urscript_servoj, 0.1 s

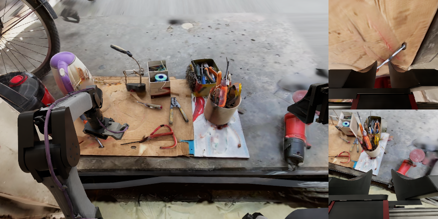R joints -44 80 88 -59 -48 -40, 305 -372 295, 83 24 -51, 26 -97 -3, 59. L joints 8 116 80 -55 -3 114, 372 326 16, -2 6 -100, -96 26 3, 34. Camera -8 3 700, 59 3 -80, 1 -100 -2
servoj([-0.7751, 1.3941, 1.5385, -1.0222, -0.8411, -0.6971]) # right
rq_move(82) # right
servoj([0.1431, 2.0199, 1.4012, -0.9568, -0.0569, 1.9825]) # left
rq_move(154) # left

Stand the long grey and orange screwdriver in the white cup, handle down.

rq_move(79) # right
servoj([0.0927, 2.0956, 1.5216, -1.0212, 0.0237, 2.0044]) # left
rq_move(189) # left
